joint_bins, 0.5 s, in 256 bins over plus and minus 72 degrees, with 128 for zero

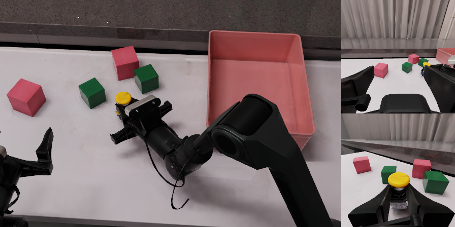R joints 53 129 -57 14 -62 -6, 352 114 62, 74 66 -13, 66 -75 0, 28. L joints -4 1 3 -2 8 1, 176 282 181, 99 -4 -10, -4 -100 -1, 100. Camera -264 -35 856, 60 4 -80, 7 -100 0

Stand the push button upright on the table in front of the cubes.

129 132 127 129 125 129 0 128 128 128 128 128 128 255
